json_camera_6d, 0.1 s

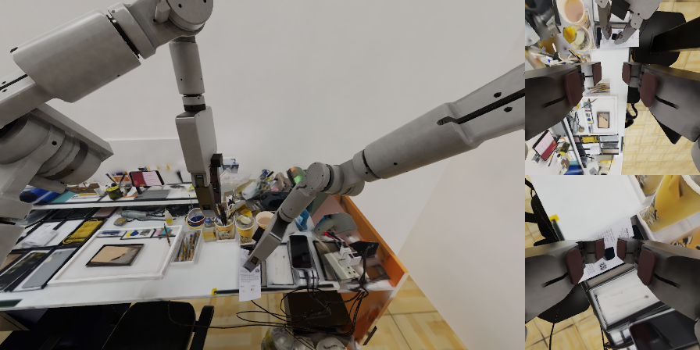R -47 319 669, -38 71 60, 42 -44 79, 31. L -148 99 543, 2 87 49, 1 49 -87, 49. Base. Camera 635, -1 -87 -49
{"right": {"position": [-0.047, 0.319, 0.669], "rotation": [-0.825, -0.551, 0.124, 0.416, -0.444, 0.794], "gripper": 0.031}, "left": {"position": [-0.148, 0.099, 0.543], "rotation": [1.000, -0.020, 0.003, 0.012, 0.488, -0.873], "gripper": 0.049}, "base": [0.000, 0.000, 0.000]}

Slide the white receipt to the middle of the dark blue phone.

{"right": {"position": [-0.047, 0.319, 0.669], "rotation": [-0.826, -0.549, 0.125, 0.416, -0.444, 0.794], "gripper": 0.031}, "left": {"position": [-0.148, 0.099, 0.543], "rotation": [1.000, -0.021, 0.003, 0.013, 0.486, -0.874], "gripper": 0.049}, "base": [0.000, 0.000, 0.000]}
